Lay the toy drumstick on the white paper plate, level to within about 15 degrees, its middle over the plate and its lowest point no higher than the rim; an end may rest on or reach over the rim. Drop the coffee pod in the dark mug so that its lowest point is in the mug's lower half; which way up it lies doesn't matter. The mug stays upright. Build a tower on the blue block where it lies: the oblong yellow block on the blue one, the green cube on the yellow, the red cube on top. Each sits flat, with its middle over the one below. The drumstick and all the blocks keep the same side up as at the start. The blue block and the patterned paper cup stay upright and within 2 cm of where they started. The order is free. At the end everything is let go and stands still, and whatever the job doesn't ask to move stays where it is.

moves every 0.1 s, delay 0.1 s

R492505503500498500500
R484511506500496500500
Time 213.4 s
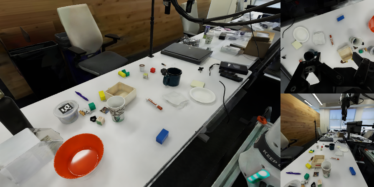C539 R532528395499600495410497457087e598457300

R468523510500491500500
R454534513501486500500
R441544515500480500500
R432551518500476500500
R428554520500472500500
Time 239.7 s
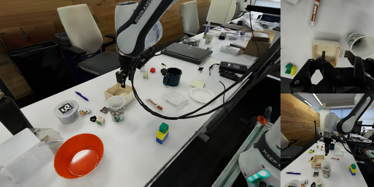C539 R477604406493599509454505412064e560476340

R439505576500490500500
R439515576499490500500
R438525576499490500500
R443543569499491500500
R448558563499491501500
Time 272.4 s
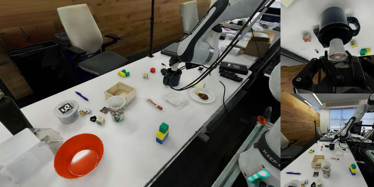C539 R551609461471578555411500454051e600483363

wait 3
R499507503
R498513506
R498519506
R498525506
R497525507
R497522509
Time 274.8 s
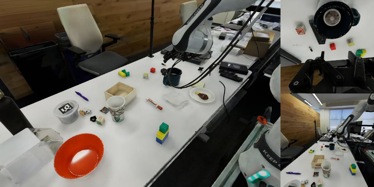C539 R540607472469586541420500440059e595487366

R448551573489475489500
R453556568491478491500
R459558564493482492500
R469558552496487494500
R479557542498492496500
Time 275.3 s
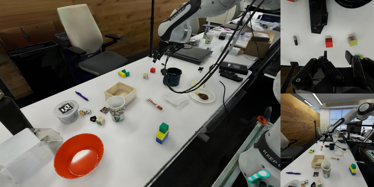C539 R524619491471593521438499421054e587508378

R489550527500495497500
R496542515500497498500
R500530508
R501520505
R501513504
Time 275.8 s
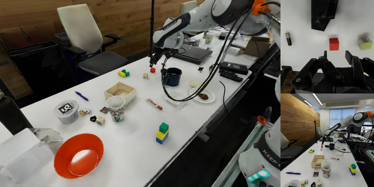C539 R521630496471594520441499419054e582524383

R500511503
R500512501
R500514500
R500513501
R500510501
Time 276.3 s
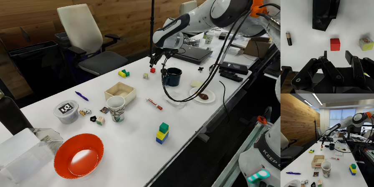C539 R521632496472594519442499419054e582526383

R500505502
hold
R501498501
R501497500
R501498499
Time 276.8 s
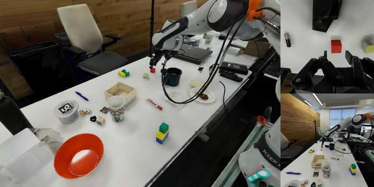C539 R521633497472594520442500419054e581528383

R501499498
R501500498
R501500498
R501500498
R501500498
R501500498
R501500498
R501500498
R501499498
R501499498
hold
R501498499
R501498500
R500498500
hold
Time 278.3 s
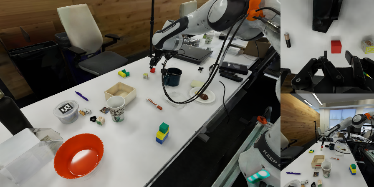C539 R521633497472594519442500419054e581528383

hold
hold
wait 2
R500503500500499500500
R501506499500498500500
R501512500500497500500
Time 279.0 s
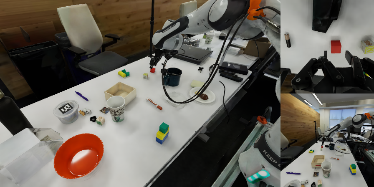C539 R521633497473594519442500418054e581528383

R500517500500497500500
R499521501
R498523502
R498520504
R498516506
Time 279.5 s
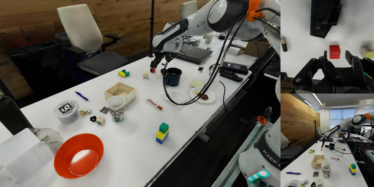C539 R522638494473595517445499417054e581529383

R498510508
R498507508503500502500
R498505509503500502500
R498505508503500501500
R497506507502500501460
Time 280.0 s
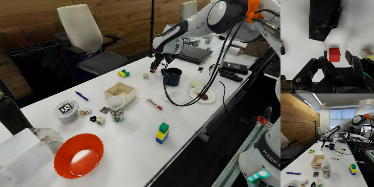C539 R523639494473595517445499417054e581530383

R497506507502500501460
R497506507502500501460
R497506507502500501460
R497506507502500501467
R497506506502500501470
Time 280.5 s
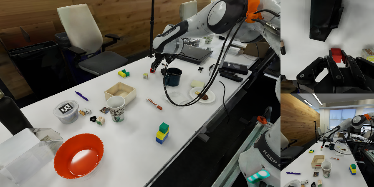C539 R523640495473595517445499417030e581530383

R498497502502500501470
R499489498501500501470
R499474491500498501490
R499459484500495500490
R501450462499490500490
